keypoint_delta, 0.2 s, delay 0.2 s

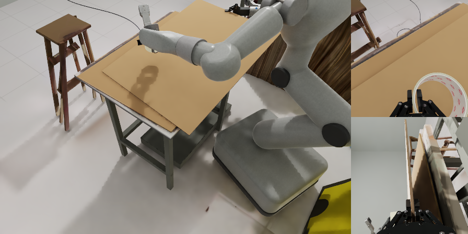R 310 839 1526, -99 8 12, 8 99 6, 6. L -149 768 1111, -23 62 75, 95 0 30, 8. Camera 913, 0 77 64, 100 0 0

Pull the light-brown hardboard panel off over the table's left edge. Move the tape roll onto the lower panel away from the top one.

R504499499501498500499487500 L501493501492499498508499503
